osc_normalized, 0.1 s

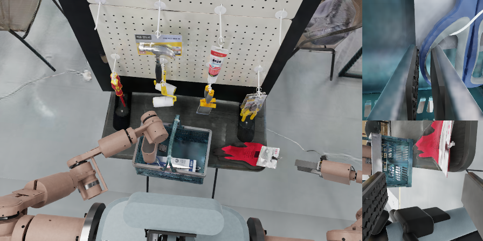R 373 -468 146, 25 86 -45, 2 -46 -89, 60. L 389 133 47, -12 1 -99, -99 6 12, 8. Camera -27 -12 1422, 40 3 -92, 9 -100 1

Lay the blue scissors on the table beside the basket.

[0.000, 0.000, 0.000, 0.000, 0.000, 0.000, -0.47, 0.001, 0.005, 0.139, -0.006, -0.011, 0.006, 1.00]
